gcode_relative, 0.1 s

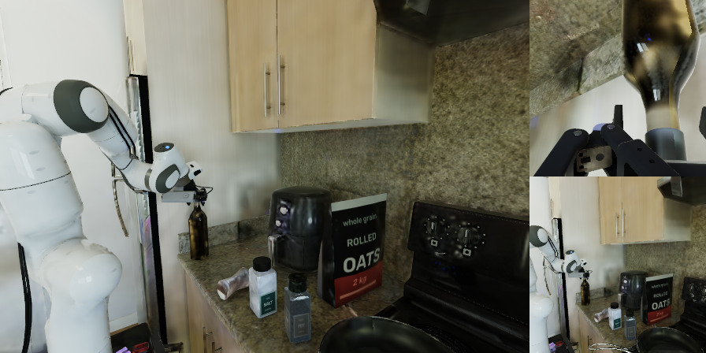R 445 407 263, 48 44 -75, -68 74 0, 66. Camera 25 -647 530, 61 78 -14, 79 -62 -2

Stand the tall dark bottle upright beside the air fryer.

G91 G1 X1.1 Y0.8 Z-1.6 A0.0 B0.0 C0.0 S65.9
